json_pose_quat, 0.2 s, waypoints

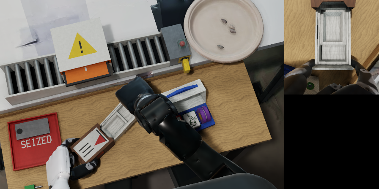R 455 52 1, -8 4 -100, 83 55 -4, 57, tips -17 74 179, -18 147 188, -23 86 125, -40 84 125, -57 84 117. L 372 176 -25, 41 -74 -53, 86 51 -5, 64, tips 21 83 170, 21 165 175, 26 105 118, 46 107 114, 62 108 107. Camera 123 74 1121, 31 -5 -95, -17 -99 0
{"right": {"position": [0.455, 0.052, 0.001], "rotation": [0.043, -0.473, -0.880, 0.002], "gripper": 0.057, "thumb": [-0.017, 0.074, 0.179], "index": [-0.018, 0.147, 0.188], "middle": [-0.023, 0.086, 0.125], "ring": [-0.040, 0.084, 0.125], "little": [-0.057, 0.084, 0.117]}, "left": {"position": [0.372, 0.176, -0.025], "rotation": [0.410, 0.425, 0.765, -0.258], "gripper": 0.064, "thumb": [0.021, 0.083, 0.170], "index": [0.021, 0.165, 0.175], "middle": [0.026, 0.105, 0.118], "ring": [0.046, 0.107, 0.114], "little": [0.062, 0.108, 0.107]}}

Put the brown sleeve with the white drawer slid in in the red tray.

{"right": {"position": [0.450, 0.057, -0.003], "rotation": [0.069, -0.471, -0.879, -0.009], "gripper": 0.011}, "left": {"gripper": 0.019, "thumb": [0.021, 0.082, 0.170]}}
